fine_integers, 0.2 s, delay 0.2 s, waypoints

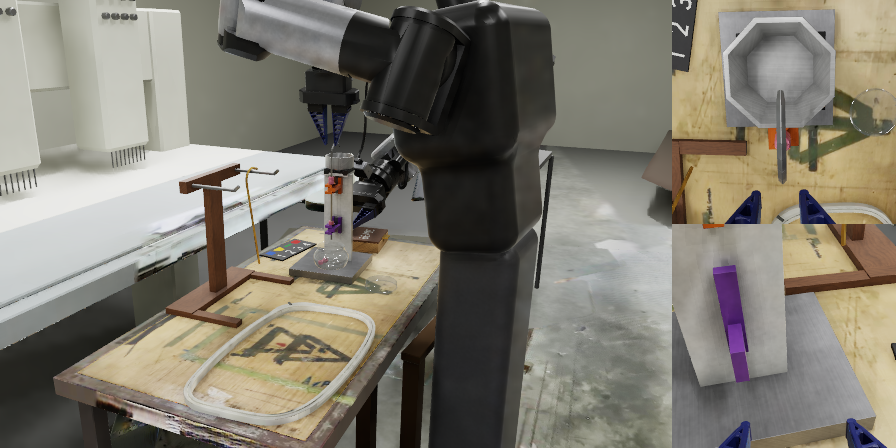R 339 -173 70, -1 95 -31, 100 1 0, 45. L 294 -45 295, 4 -17 -98, -98 -19 0, 20. Camera -344 993 497, 49 -82 -30, -86 -52 0
33930,-17291,6991,-14311,-14411,-10405,4478,29394,-4511,29508,23379,-19218,2078,2004

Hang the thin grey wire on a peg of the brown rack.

33941,-17299,6943,-14187,-14391,-10376,3209,29305,-4619,28982,23388,-19229,2102,2027
